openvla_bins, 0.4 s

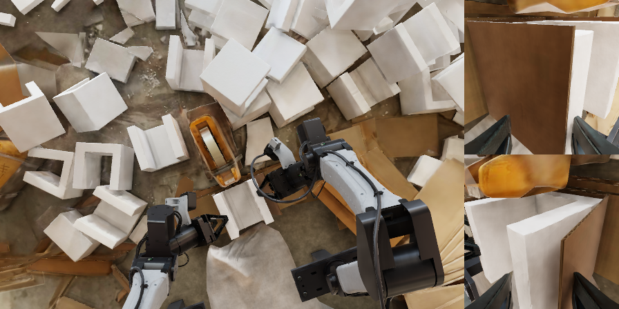R 88 88 838, -64 37 67, 65 -21 73, 46. L -38 172 848, 69 -24 68, 61 -31 -73, 46. Camera 970, 0 -8 -100

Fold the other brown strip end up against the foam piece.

118 134 128 131 130 125 119 128 128 128 128 128 128 118
